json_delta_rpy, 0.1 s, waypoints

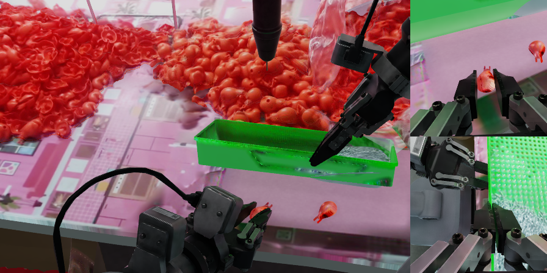R 503 -166 99, -33 58 -75, 92 2 -39, 5. L 485 -99 8, 86 -30 -42, -33 -95 1, 17. Camera -83 -221 708, 68 22 -70, 24 -97 -7

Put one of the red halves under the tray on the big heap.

{"right": {"position": {"x": -0.4, "y": -0.1, "z": -0.2}, "rotation": {"roll": -0.1, "pitch": 0.0, "yaw": 0.0}, "grip": 0.00}, "left": {"position": {"x": -5.5, "y": 1.7, "z": 2.1}, "rotation": {"roll": 0.1, "pitch": 0.1, "yaw": -0.5}, "grip": 0.00}}
